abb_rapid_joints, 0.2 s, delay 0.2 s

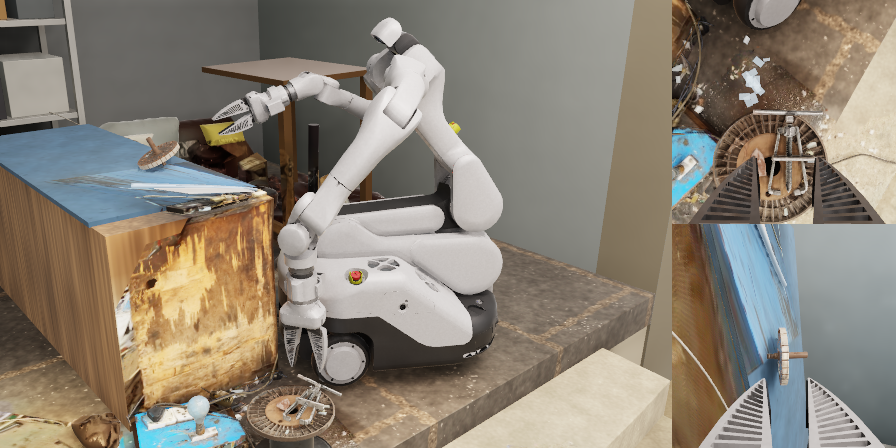R joints -88 -42 39 -152 -31 -9 47, 497 -273 682, 91 25 -34, 33 8 94, 42. L joints -60 79 160 -84 12 -23 -37, 315 509 265, -4 -5 -100, -87 50 1, 61. Base. Camera 469 1918 1133, -15 -93 -34, -99 16 0
T_ROB_R: MoveAbsJ [-88.0,-41.8,39.0,-152.4,-31.1,-8.8,46.9], vmax, fine, tool0;
T_ROB_R: g_MoveTo 41.8;
T_ROB_L: MoveAbsJ [-59.5,79.3,159.7,-84.1,11.5,-23.5,-37.0], vmax, fine, tool0;
T_ROB_L: g_MoveTo 61.2;
Set_base [0.0,0.0,0.0];

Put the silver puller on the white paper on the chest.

T_ROB_R: g_MoveTo 42.8;
T_ROB_L: MoveAbsJ [-56.5,78.2,159.4,-82.3,12.6,-24.6,-33.3], vmax, fine, tool0;
T_ROB_L: g_MoveTo 62.9;
Set_base [-0.2,0.1,0.0];
